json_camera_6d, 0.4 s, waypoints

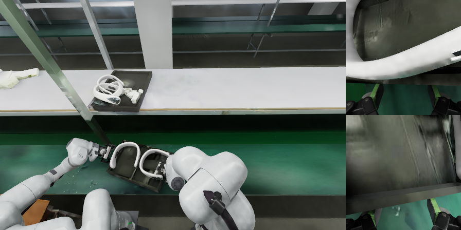R -23 414 1017, -14 20 97, 39 -89 24, 79. L -454 328 1107, 62 43 65, -20 90 -39, 78. Camera 1078, -2 -66 -75
{"right": {"position": [-0.023, 0.414, 1.017], "rotation": [-0.910, -0.413, -0.050, 0.390, -0.888, 0.243], "gripper": 0.079}, "left": {"position": [-0.454, 0.328, 1.107], "rotation": [0.756, -0.112, -0.646, -0.204, 0.896, -0.394], "gripper": 0.078}}

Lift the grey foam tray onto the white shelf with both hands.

{"right": {"position": [-0.055, 0.367, 0.987], "rotation": [-0.896, -0.426, -0.122, 0.394, -0.892, 0.221], "gripper": 0.078}, "left": {"position": [-0.419, 0.307, 1.064], "rotation": [0.699, -0.133, -0.702, -0.216, 0.897, -0.386], "gripper": 0.079}}
